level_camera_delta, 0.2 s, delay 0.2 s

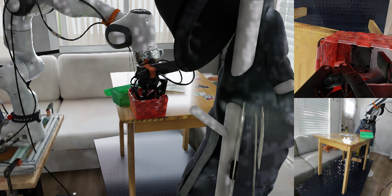R 19 426 971, 13 99 2, -93 13 -34, 44. Camera 472, 0 38 92, 100 0 0

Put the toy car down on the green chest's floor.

R503523502500500497499
